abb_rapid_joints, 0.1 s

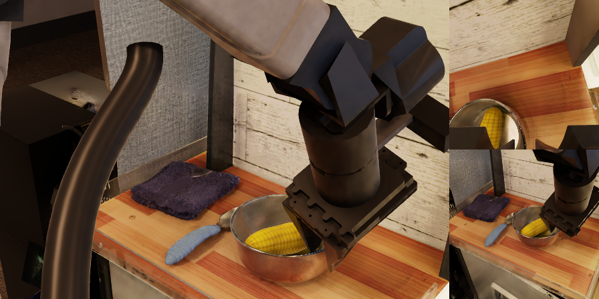R joints -15 100 62 -24 -14 3, 370 -52 39, 51 12 -85, -17 -96 -24, 26. Camera -67 -306 408, 67 59 -45, 66 -75 0
MoveAbsJ [-14.8,100.1,62.1,-23.5,-14.4,2.6], vmax, fine, tool0;
g_MoveTo 26.2;

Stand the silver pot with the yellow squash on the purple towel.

MoveAbsJ [-14.6,100.1,62.0,-23.6,-14.1,2.9], vmax, fine, tool0;
g_MoveTo 27.0;
